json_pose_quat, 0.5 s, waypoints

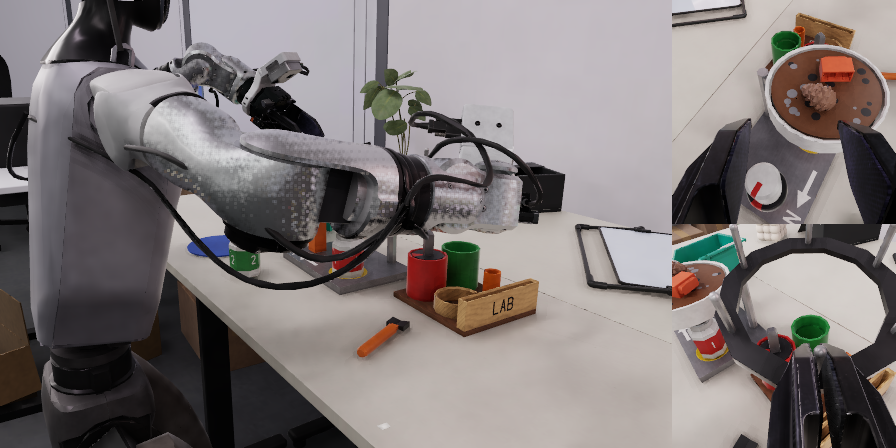R 332 -201 170, 60 76 -25, 77 -63 -6, 5. L 296 110 205, 45 -71 -54, -85 -52 -3, 46. Camera -116 -660 327, 49 82 -29, 86 -51 0
{"right": {"position": [0.332, -0.201, 0.170], "rotation": [0.283, -0.720, -0.322, -0.545], "gripper": 0.005}, "left": {"position": [0.296, 0.110, 0.205], "rotation": [0.224, 0.762, -0.433, 0.426], "gripper": 0.046}}

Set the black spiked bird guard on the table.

{"right": {"position": [0.303, -0.282, 0.138], "rotation": [0.196, -0.733, -0.303, -0.576], "gripper": 0.000}, "left": {"position": [0.291, 0.062, 0.171], "rotation": [0.194, 0.810, -0.412, 0.370], "gripper": 0.045}}
